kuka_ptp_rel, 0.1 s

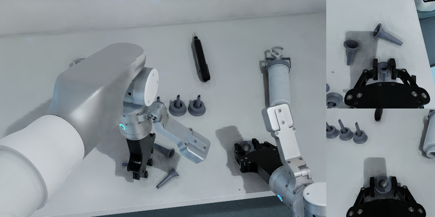R joints 31 38 -52 -92 60 25 -27, 574 -145 21, 82 23 -53, 27 -96 0, 31. L joints -88 2 121 -37 -31 7 -70, 546 66 17, -3 -8 -100, -93 37 0, 20. Camera 110 57 802, 59 -4 -81, -6 -100 0

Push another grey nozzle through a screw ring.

R: PTP_REL {A1 0.17, A2 0.10, A3 0.17, A4 -0.47, A5 0.30, A6 0.45, A7 -0.37}
R: GRIP(19.5)
L: PTP_REL {A1 -0.50, A2 0.31, A3 -0.05, A4 -0.63, A5 -0.11, A6 0.17, A7 -0.06}
L: GRIP(0.0)
